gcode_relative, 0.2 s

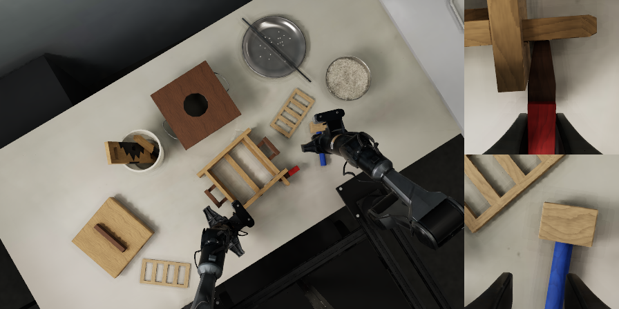R 257 -260 78, 29 3 -96, -30 -95 -12, 33. L 177 104 37, 0 -13 -99, -99 -12 1, 16. Camera 247 52 1331, 8 -5 -100, -52 -86 0

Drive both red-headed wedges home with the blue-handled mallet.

T1 G91 G1 X1.1 Y-3.7 Z0.0 A0.3 B-0.2 C-3.2 S33.6
T2 G91 G1 X-1.4 Y0.3 Z-1.5 A0.4 B0.4 C-0.3 S0.0
